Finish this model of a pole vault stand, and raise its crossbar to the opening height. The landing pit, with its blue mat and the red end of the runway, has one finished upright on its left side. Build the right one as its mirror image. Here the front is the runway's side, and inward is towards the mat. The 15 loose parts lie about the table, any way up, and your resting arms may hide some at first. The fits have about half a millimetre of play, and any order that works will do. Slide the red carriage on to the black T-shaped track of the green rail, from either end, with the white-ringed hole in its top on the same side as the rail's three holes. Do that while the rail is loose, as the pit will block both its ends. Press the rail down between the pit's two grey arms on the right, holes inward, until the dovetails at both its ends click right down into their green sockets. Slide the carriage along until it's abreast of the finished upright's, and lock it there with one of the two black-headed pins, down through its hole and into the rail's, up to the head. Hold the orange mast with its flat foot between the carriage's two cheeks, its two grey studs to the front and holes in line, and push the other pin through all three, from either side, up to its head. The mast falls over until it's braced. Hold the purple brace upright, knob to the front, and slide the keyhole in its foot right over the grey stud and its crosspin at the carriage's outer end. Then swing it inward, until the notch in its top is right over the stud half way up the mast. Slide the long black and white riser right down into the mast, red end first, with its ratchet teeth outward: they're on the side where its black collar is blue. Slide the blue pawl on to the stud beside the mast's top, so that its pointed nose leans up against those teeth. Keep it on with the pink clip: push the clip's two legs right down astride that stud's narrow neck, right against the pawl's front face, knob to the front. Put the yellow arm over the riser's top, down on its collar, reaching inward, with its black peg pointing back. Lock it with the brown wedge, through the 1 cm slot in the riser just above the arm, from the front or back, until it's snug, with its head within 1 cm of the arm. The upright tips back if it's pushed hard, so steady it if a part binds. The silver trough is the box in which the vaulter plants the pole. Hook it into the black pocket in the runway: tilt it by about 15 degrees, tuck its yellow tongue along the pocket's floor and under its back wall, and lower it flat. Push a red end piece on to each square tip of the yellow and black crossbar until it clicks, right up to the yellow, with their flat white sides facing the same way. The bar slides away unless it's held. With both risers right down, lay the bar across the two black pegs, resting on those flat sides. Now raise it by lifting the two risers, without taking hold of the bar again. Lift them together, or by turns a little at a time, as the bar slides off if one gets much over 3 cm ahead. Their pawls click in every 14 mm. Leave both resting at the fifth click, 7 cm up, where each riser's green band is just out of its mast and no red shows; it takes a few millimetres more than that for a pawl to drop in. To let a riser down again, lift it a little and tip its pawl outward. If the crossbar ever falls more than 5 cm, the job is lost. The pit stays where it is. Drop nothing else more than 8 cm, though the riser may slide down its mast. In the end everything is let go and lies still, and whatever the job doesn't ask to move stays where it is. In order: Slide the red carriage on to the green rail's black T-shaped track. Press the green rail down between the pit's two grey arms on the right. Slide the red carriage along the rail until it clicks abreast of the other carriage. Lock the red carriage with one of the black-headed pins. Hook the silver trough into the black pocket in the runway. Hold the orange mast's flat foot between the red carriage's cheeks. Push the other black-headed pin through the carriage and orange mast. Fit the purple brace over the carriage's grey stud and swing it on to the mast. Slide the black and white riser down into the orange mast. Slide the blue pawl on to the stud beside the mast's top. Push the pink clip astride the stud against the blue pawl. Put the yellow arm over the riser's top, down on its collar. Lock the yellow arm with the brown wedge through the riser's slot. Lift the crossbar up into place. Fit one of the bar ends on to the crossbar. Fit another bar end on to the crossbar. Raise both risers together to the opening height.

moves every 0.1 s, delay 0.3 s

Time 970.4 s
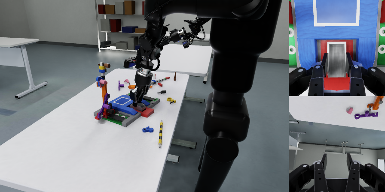C524 R512564582412546510508494599044e612488574 L490613474478597514554500584034e511500429

L499500501
L498500502
L498500502
L500500500
hold
L500499500
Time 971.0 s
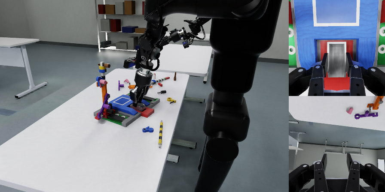C524 R512564582412546510508494599044e612488574 L490613474479597514554500584034e511500430

hold
L500499499500500501508
L500499499501499503500
L500500499502499504500
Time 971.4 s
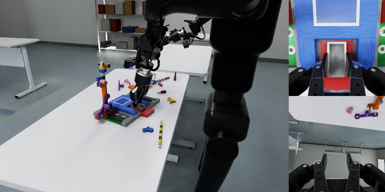C524 R512564582412546510508494599044e612488574 L491613474478597514554500584034e511500429

L500500499502499504500
L500500499501500503500
hold
hold
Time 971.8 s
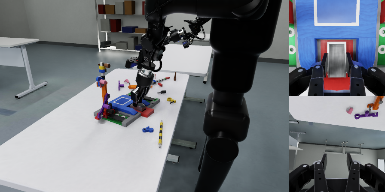C524 R512564582412546510508494599044e612488574 L491613474474595516553500585034e511500429

hold
L499500499501500502500
L499501499502500503500
L500501498502499503500
L500501499503499504500
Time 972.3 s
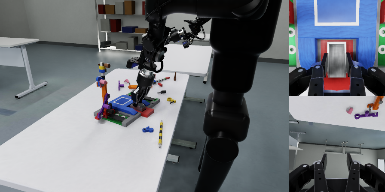C524 R512564582412546510508494599044e612488574 L491613474472594517554501584034e511500429

hold
hold
hold
hold
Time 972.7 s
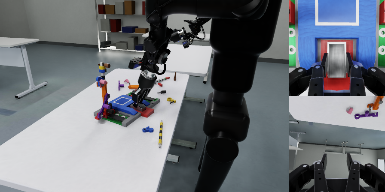C524 R512564582412546510508494599044e612488574 L491613474468593520553500585034e511500429

L500501499501500502500
L500501499502500504500
L501502499503500505500
L501502499503500506500
L501502499503500505500
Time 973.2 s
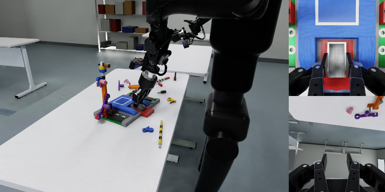C524 R512564582412546510508494599044e612488574 L491614474466591521553500585034e511501429

L501501499502500504500
hold
hold
hold
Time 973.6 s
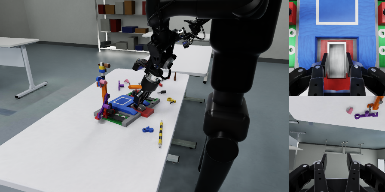C524 R512564582412546510508494599044e612488574 L491614474459588525553500585034e511503429

hold
L500502499
L500502499
hold
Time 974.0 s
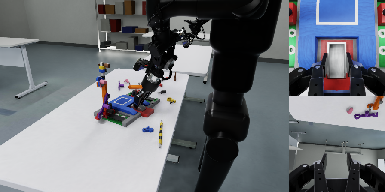C524 R512564582412546510508494599044e612488574 L491614474459588525553500585034e511503429

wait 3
L500502500
L500502500
hold
L500500500500500500508
hold
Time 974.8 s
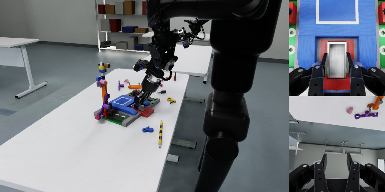C524 R512564582412546510508494599044e612488574 L491615474459587525553501585035e511504429

hold
hold
hold
L500499501
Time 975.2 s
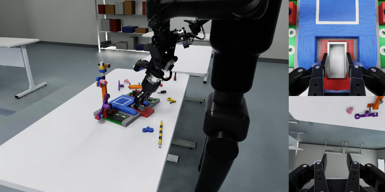C524 R512564582412546510508494599044e612488574 L491615474459587525553501585034e511504429

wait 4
L500500501500500500514
L500500501500500500514
L501500501501500500508
hold
L502501501
hold
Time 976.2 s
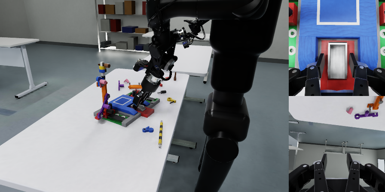C524 R512564582412546510508494599044e612488574 L491615474458587525553501585047e511504429

hold
hold
hold
hold
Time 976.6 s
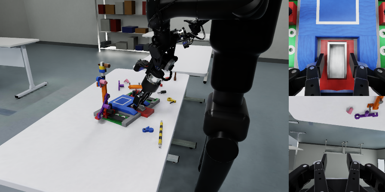C524 R512564582412546510508494599044e611489574 L491615474458587525553500585047e511502429

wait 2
R497509494500499498500 L505488497
R494518488500498496500 L511477494
R492525482499498495500 L502473484498499501500
R492528480499498495500 L493473477496498502500
R493524482499497496500 L490478479496497502500
R493523482499497496500 L487481478496496502500
R492525482499497495500 L483482474495496502500e505474498
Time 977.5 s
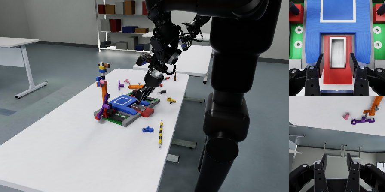C524 R509572577415552508506494600044e605491574 L493605469457587523552503585047e511495427

R491528479499497495500 L480481471494496502500e507472500
R494518486500498497500 L487486484496498502500
R495518485499498497496 L487487483497497502500
R493523484499498496500 L484485475495497502500
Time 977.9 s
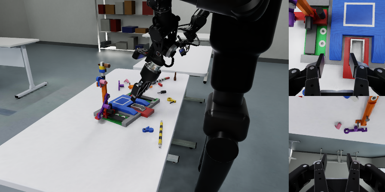C524 R506582570418557505502495600044e596494573 L487598459454588515548510587047e511486424

R492528479499497495500 L479482471494495503500e508479498
R495518486499498496500 L487488482496497502500e508484505
R495518486499498496500 L488488484496498502500
R492522484500498496500 L486485476495497501500
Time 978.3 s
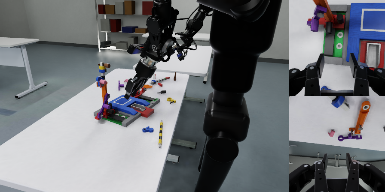C524 R504590564421561502499496600041e589499572 L481592450452587507542516589047e513479422

R491527478499497495500e484520493 L480481472495496503500
R495518485499498497500e492515496 L487488482497497502500e507488503
R498518488499498497500 L488488482496497501500e508488506
R495521487500498496500 L484484477494497502500
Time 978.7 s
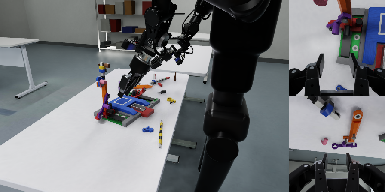C524 R500598558424565499496497600041e583503570 L475586442449586501539522589047e516473422

R493524481499498496500 L479481474495496504500
R496516486499498497500 L487488482497497502500
R498512489499498498500 L487487482497497502500
R496512491500499498500 L483483476495496502500e508490503
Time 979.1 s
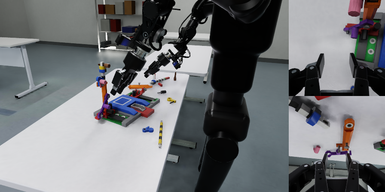C524 R498605554427569498494498600041e579508567 L470581434447585493535529589047e518469421

R496515488499499497500 L479481472494495503500e508490504
R497510491 L486487484497498503500
R499504496 L488488484497498502500
R500502499 L485484477495496502500
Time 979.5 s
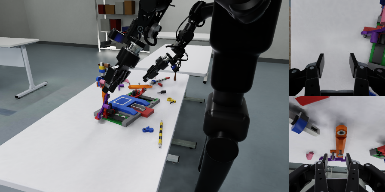C524 R497610550430571496492498600041e576512565 L463575425445583485530535589047e520465420

L480480473495495503500
L487487482497497502500
L487488482497497502500e504497505
L484485476495496502500e504497506
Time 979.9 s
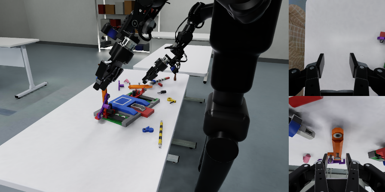C524 R497611549430571495492499600041e575513564 L458570417444580478525541588047e521463420

L480480473494496503500
L488487483497498502500
L488488483497497502500
L485485478496496501500
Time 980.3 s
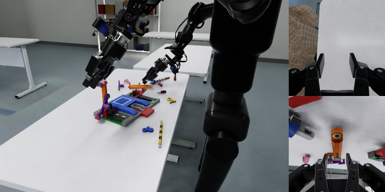C524 R497611549430571495492499600041e575513564 L452564408443577471520547586047e522462420

L483483476495496502500
L488488481496497502500
L491491484497498501500
L492492486498498501500
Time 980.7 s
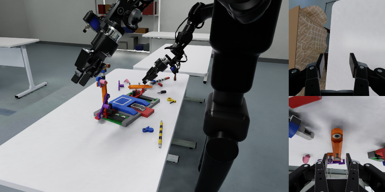C524 R497611549430571495492499600041e575513564 L446558400443574465515552584047e522462419

L493493488498498501500e500501504
L495495490e500502505
L495495493498499501500
L496495493
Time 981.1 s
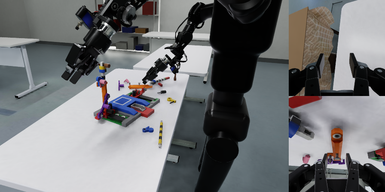C524 R497611549430571495492499600041e575513564 L443555395442572461512555583047e521463418

L497496493498498500500
L496496493
L496496493
L498497495499499501500
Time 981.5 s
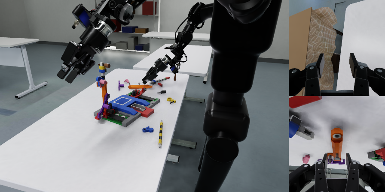C524 R497611549430571495492499600041e575513564 L441554393443571459511557582047e521463419

L500499497
hold
hold
hold
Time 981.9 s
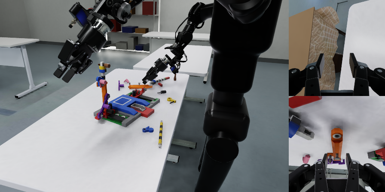C524 R497611549430571495492499600041e575513564 L440553391442570458510558581047e521463419

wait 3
R498502499
R496504499
R496504499
R496504499
R495505499
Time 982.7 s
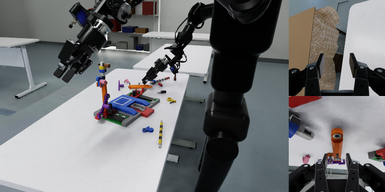C524 R496612549430571495492499600041e574514563 L440553391442570457510558581047e521463419

R495505499
R496505499500499500500
R496505498
R496504499
